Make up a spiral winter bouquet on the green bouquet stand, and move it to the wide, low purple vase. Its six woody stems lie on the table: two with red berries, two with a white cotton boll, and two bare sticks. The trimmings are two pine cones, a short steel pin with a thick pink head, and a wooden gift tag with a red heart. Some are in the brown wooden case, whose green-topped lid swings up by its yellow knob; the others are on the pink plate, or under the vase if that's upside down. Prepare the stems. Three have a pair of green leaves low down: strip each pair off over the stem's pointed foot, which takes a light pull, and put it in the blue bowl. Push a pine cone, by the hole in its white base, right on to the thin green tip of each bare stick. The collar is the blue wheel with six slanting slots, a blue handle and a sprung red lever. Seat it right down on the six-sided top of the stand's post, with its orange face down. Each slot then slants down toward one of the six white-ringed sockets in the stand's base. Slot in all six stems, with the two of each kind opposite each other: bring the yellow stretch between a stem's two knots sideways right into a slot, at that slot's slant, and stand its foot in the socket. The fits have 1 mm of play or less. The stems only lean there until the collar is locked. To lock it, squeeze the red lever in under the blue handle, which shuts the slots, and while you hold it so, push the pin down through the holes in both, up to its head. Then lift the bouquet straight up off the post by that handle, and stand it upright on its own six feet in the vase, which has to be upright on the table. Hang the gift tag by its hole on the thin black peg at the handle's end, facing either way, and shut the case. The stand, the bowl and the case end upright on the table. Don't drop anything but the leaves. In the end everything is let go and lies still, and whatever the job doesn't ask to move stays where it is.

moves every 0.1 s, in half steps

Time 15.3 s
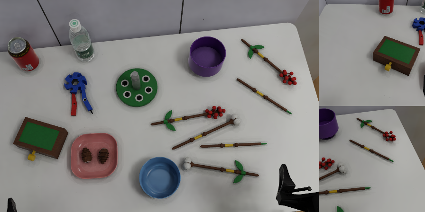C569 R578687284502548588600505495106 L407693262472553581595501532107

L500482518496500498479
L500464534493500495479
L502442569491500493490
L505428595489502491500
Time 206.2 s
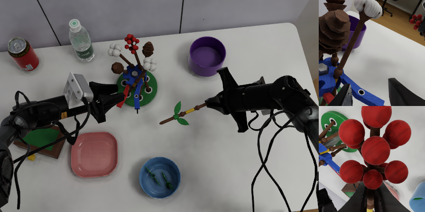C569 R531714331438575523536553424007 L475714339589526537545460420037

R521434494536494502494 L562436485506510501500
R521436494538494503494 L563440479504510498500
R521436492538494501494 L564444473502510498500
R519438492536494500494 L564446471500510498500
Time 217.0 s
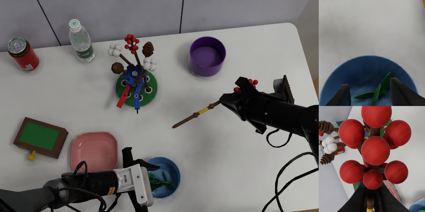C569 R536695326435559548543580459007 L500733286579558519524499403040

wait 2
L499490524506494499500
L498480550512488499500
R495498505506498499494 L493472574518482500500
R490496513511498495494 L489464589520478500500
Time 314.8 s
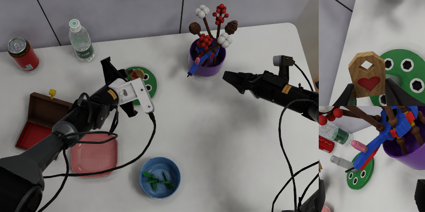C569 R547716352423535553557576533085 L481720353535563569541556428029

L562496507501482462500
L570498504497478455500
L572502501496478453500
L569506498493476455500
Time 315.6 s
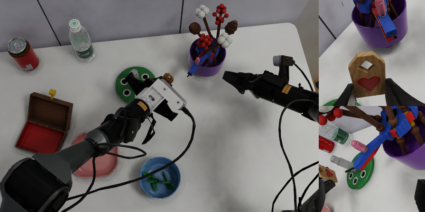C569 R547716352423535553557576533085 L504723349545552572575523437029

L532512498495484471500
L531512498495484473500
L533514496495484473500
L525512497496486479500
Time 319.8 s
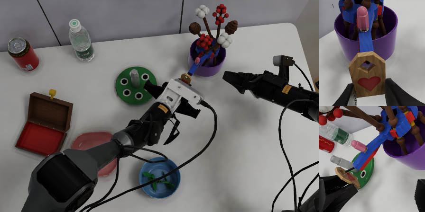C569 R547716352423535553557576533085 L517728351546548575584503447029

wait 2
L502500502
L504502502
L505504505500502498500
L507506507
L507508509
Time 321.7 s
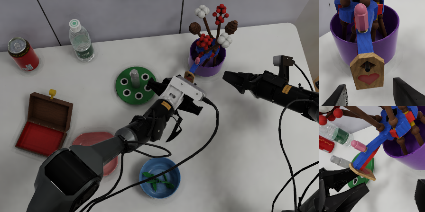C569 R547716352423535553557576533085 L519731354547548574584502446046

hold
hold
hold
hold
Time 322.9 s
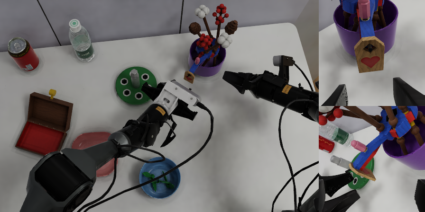C569 R547716352423535553557576533085 L514730349546550573584502446045

L436450510498496504495
L452464514498498504492
L447474522496496503493
L443476525493496505500
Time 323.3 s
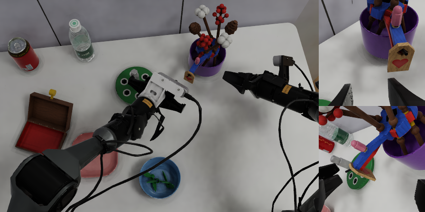C569 R547716352423535553557576533085 L505724353543552574586502449036

L436472529493498507500
L426472529491496509500
L424470529491496507500
L426470527493496507500
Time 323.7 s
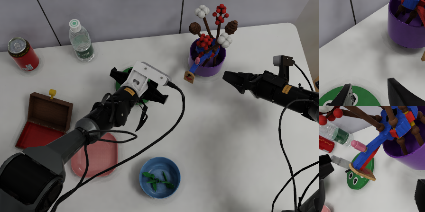C569 R547716352423535553557576533085 L494723357539558572587504450035

L425474521489496507500
L422476515489496507500
L424478513487496508500
L423482507487496508500
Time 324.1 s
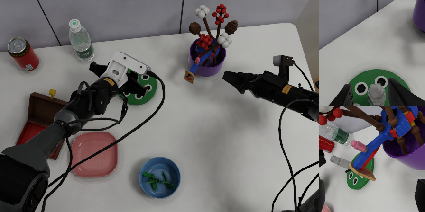C569 R547716352423535553557576533085 L478722360533565568589503454035

L419486502485494508500
L420488498485494508500
L420490494485496508500
L419492490485496508500
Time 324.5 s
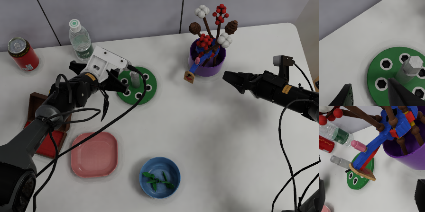C569 R547716352423535553557576533085 L464723360527574562590503457035

L421492488485496508500
L422492483483496508500
L420492478481496508500
L422492477483496508500
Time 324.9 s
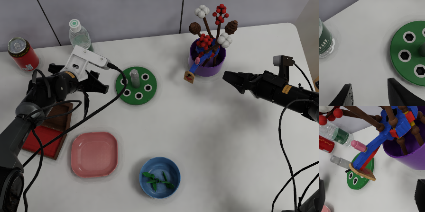C569 R547716352423535553557576533085 L449724356521581554592502461035

L425492473483496508500
L423492469481496508500
L425492467481496508500
L430490465481496506500
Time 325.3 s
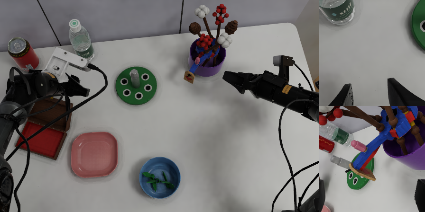C569 R547716352423535553557576533085 L438725352516587546593502464035

L438488466485496504500
L447486471487498505500
L459486475490498503500
L472488481492500503500
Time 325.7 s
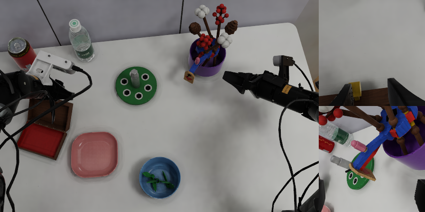C569 R547716352423535553557576533085 L427726346512592538595501468035

L478486485494500501500
L481484488496500502500
L485484490
L485484490498500502500
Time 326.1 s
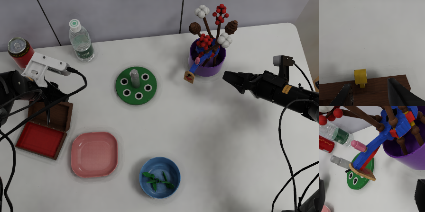C569 R547716352423535553557576533085 L424726344511593535595500469035

L487486490498502502500
L487486488496502502500
L487486488
L493486493
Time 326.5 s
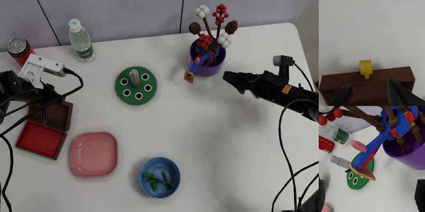C569 R547716352423535553557576533085 L421726343510594533595500470035

L496486498
L500488498
L502488498
L504488498
L504488498
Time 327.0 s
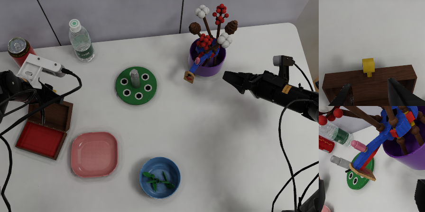C569 R547716352423535553557576533085 L421725342510594533595500469035

L502490498
L502492500
L502494502
L502496502
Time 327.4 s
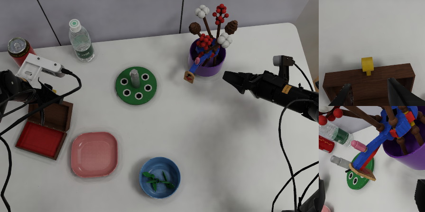C569 R547716352423535553557576533085 L421724342510594533595501468035

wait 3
L503510504498498498500
L505520509
L506534515
L506548517
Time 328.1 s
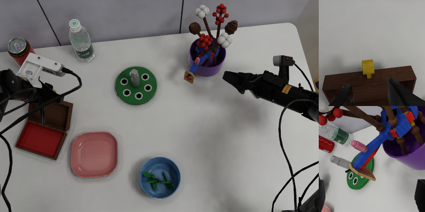C569 R547716352423535553557576533085 L421726343511594532595500469035

L508554521
L509554523
L510548519
L510542517
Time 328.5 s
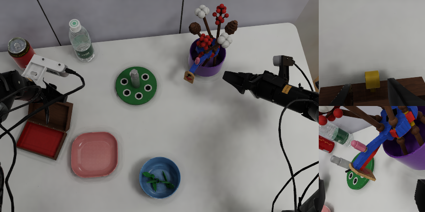C569 R547716352423535553557576533085 L421733346511594532595500470035

L508528513
L507518509
L507512507
L507510505
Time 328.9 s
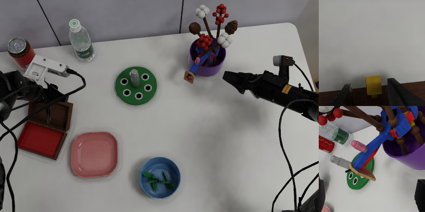C569 R547716352423535553557576533085 L421735346511594532595499470035

L507510505502502500495
L506508503502502500495
L504506500500502500495
L502506496498500500495
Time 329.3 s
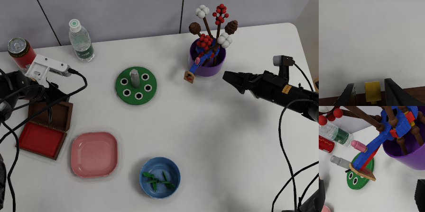C569 R547716352423535553557576533085 L422735348511594534595500469029

L500506496498500500495
L500504496498500500495
L500502496500500500495
L500502496500500500495
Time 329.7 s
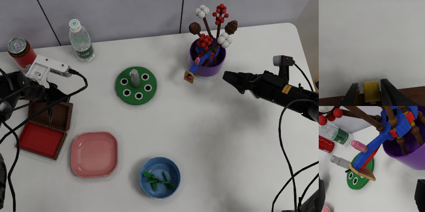C569 R547716352423535553557576533085 L422736347511594533595500469021

L500502498500500500495
L500498500500500500495
L500498502500500500495
L500498502500500500495
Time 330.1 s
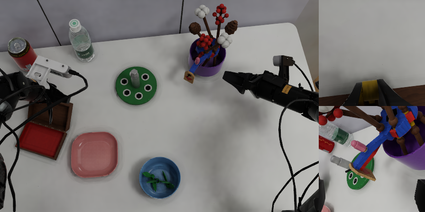C569 R547716352423535553557576533085 L422736347511594533595500469014

L500498502500500500495
L500498502500500500495
L500498502500500500495
L500498500500500500509
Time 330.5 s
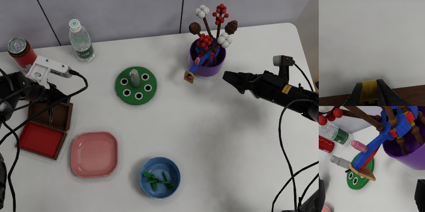C569 R547716352423535553557576532085 L422736347511594533595500469014

hold
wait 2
L495488491
L492476481
L488462464
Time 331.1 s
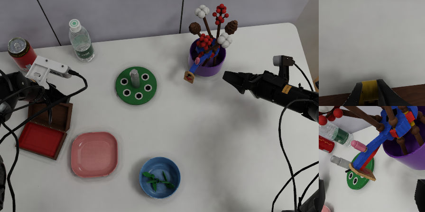C569 R547716352423535553557576532085 L422735346511594532595500469014

L483452454
L479454443
L477458437
L476468433498498500500
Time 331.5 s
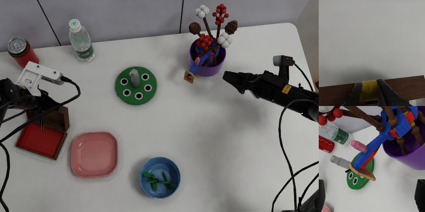C569 R547716352423535553557576532085 L420727337511594532595500468014

L474476428
L472484428
L472492428502498500500
L472502428
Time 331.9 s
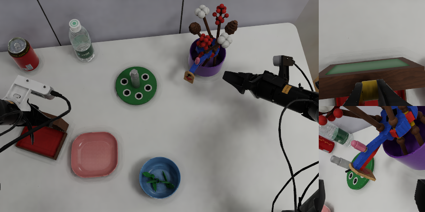C569 R547716352423535553557576532085 L416725326511594532595499468014

L472510430
L474520432
L474528434
L475538439
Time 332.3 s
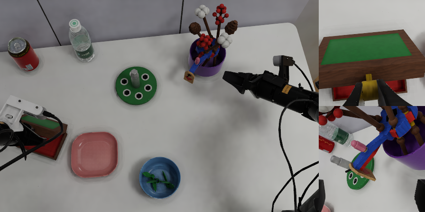C569 R547716352423535553557576532085 L412728314512594532595499468014

L477544443
L478552449500498502500
L479560453
L482562464
